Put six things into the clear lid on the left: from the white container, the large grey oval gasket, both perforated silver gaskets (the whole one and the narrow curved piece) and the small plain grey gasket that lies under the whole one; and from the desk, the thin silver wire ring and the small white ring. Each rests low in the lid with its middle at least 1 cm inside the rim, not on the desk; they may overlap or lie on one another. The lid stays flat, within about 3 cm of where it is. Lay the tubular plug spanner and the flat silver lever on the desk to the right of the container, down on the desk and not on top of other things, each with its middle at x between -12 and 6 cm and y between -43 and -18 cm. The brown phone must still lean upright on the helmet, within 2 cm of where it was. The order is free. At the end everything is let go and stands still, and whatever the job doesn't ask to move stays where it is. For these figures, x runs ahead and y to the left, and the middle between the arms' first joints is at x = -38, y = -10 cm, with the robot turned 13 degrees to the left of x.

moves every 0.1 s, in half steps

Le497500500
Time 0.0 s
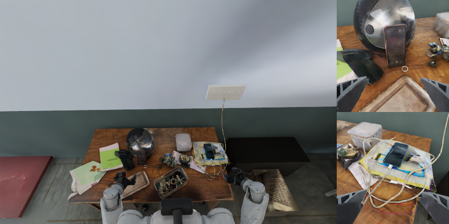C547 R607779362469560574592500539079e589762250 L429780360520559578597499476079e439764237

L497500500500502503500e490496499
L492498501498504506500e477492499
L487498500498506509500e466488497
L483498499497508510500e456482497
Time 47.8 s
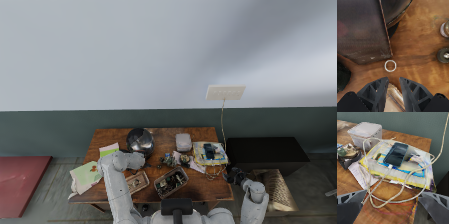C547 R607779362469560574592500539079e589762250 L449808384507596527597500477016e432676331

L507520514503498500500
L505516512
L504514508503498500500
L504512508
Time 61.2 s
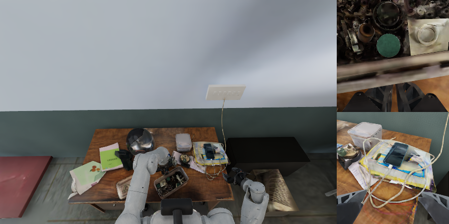C547 R607779362469560574592500539079e589762250 L493822371508597479407500465002e468695339

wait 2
L498478496500500500505
L495456496
L483430502
L470420498
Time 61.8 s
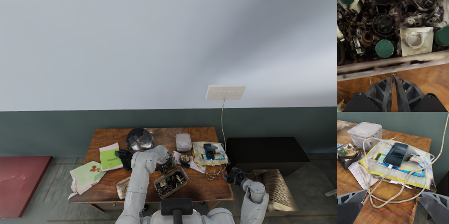C547 R607779362469560574592500539079e589762250 L491815370507597479406499465002e467688339

L453412494
L443410494e451418477
L441418495e450430476
L451426493
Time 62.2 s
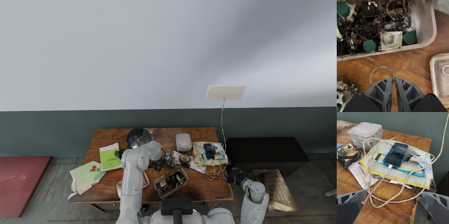C547 R607779362469560574592500539079e589762250 L479797368508597479407500465002e459673334

L474458494
L488484498
L498498496
hold
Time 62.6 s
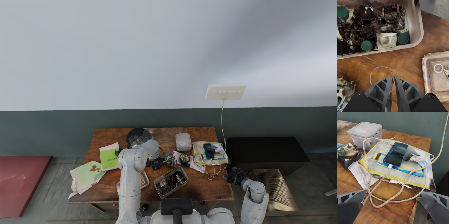C547 R607779362469560574592500539079e589762250 L477794368508597479407500464002e457669333

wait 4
L470502496
L442504491
L452502492
L457510493
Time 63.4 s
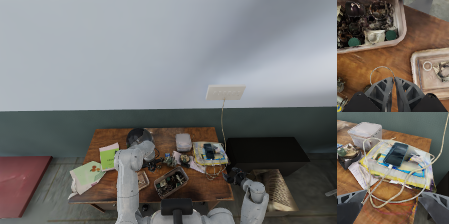C547 R607779362469560574592500539079e589762250 L469794367507597479407499464002e452668332

L444518492
L435524487e448514501
L442532485e448522503
L446540486
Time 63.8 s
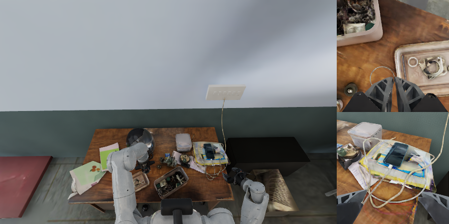C547 R607779362469560574592500539079e589762250 L456799365507598479406500465002e443671332

L445546488
L442550491
L445554491
L460542492
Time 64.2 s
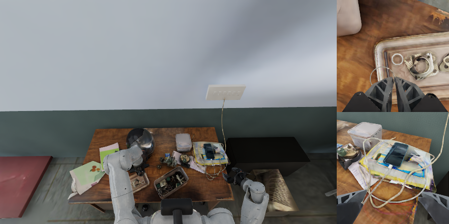C547 R607779362469560574592500539079e589762250 L446808363508597479406500465002e437678334

L464542493
L464548496
L467550493
L478544495
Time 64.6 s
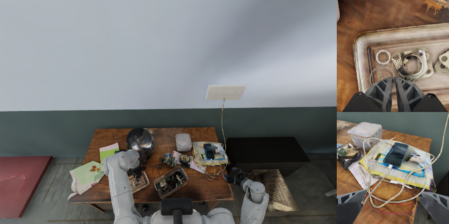C547 R607779362469560574592500539079e589762250 L439817362508597479406500465002e434684335

L490532499
L494524501
L499512502500500500514
L502506501500500500511
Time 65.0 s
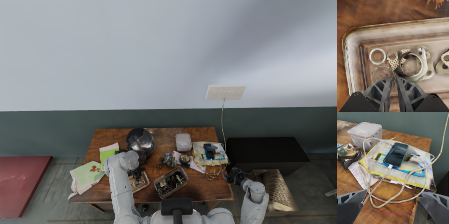C547 R607779362469560574592500539079e589762250 L438820362508597479406500465009e433688335

L502502501500500500507
hold
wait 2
L503480500
L501460498
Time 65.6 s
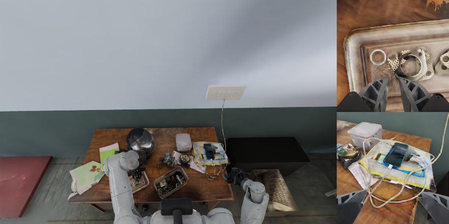C547 R607779362469560574592500539079e589762250 L438820361508597478406499465013e433687335

L500436497501500498540
L496424492500500500540
L495412488502500501540
L494406485503498500525
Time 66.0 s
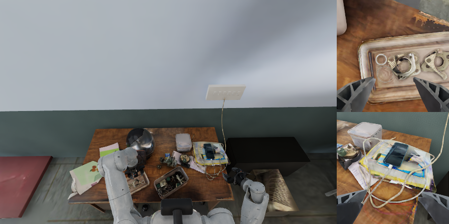C547 R607779362469560574592500539079e589762250 L438805360507597478406499465058e432675331

L496410483501498498512
L496418486
L498454493
L498484499e489490488
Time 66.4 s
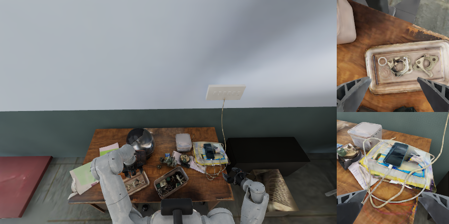C547 R607779362469560574592500539079e589762250 L438791358508597479406500465070e431663324

Le488502495
hold
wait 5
R503500500500500497500e503498500
R511496499499498492500e513492497
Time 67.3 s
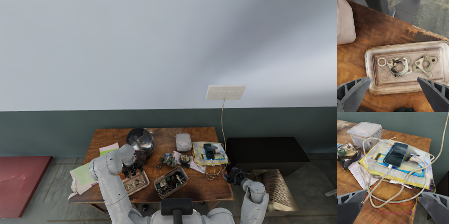C547 R608779362469560573592499539079e590762250 L437791357508597479407500464070e430663323

R523492498500494484500e525484495
R533488498499490476500e538474495
R543484499498488467500e549466494
R550476503498484459500e558456493
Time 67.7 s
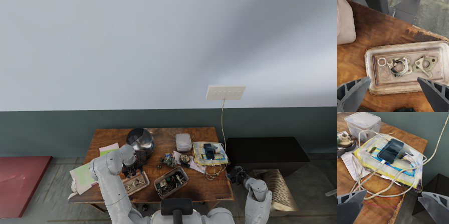C547 R614776362475566571587482546079e598756249 L437791357508597479407500464070e430663323

R550468505497480453500e565444497
R548462511497474451500e570434501
R540456518497470448500e573424506
R534450525496466445500e572414513
